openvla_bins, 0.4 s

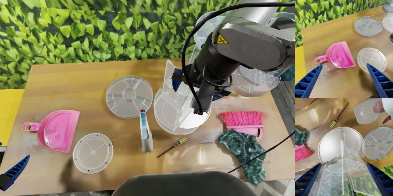R 146 -15 562, -8 43 90, -95 -31 6, 102. L -408 166 523, 30 -41 86, 94 31 -17, 102. Camera 754, 0 -46 -89

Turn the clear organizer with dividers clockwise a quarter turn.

128 127 128 128 129 127 255 128 128 128 128 128 128 255
